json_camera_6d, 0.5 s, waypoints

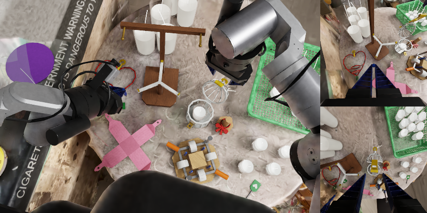R 181 -85 740, 9 16 98, 82 55 -16, 52. L -116 -49 779, 46 -28 84, 75 62 -21, 10. Camera 914, 0 -32 -95
{"right": {"position": [0.181, -0.085, 0.740], "rotation": [0.562, -0.823, 0.080, 0.822, 0.546, -0.164], "gripper": 0.052}, "left": {"position": [-0.116, -0.049, 0.779], "rotation": [0.465, -0.728, -0.504, 0.754, 0.624, -0.206], "gripper": 0.010}}

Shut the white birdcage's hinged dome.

{"right": {"position": [0.190, -0.079, 0.796], "rotation": [0.621, -0.778, 0.096, 0.778, 0.596, -0.197], "gripper": 0.050}, "left": {"position": [-0.116, -0.050, 0.779], "rotation": [0.465, -0.728, -0.504, 0.754, 0.624, -0.205], "gripper": 0.000}}
